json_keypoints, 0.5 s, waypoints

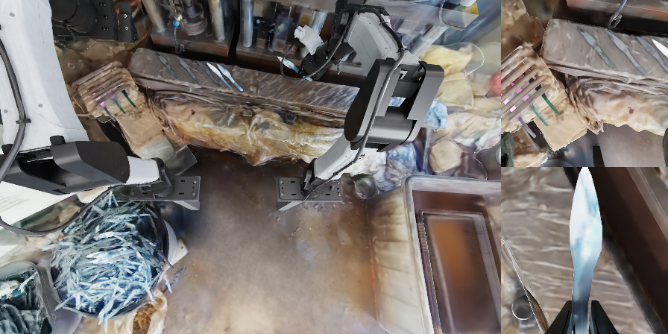R 348 -197 648, 26 34 -90, 79 -62 -1, 13. L 273 278 831, 50 2 -87, 1 -100 -1, 98. Camera -136 -4 1216, 29 -5 -96, 0 -100 5
{"right": {"points": [316.8, -237.4, 756.9, 334.9, -186.7, 648.4, 360.6, -206.8, 648.2]}, "left": {"points": [212.5, 275.3, 934.4, 273.4, 218.5, 829.7, 272.0, 336.7, 831.4]}}

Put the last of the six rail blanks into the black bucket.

{"right": {"points": [226.4, -101.0, 765.7, 239.9, -54.4, 655.5, 257.6, -63.6, 655.6]}, "left": {"points": [212.4, 275.3, 934.5, 273.3, 218.5, 829.8, 271.8, 336.7, 831.5]}}
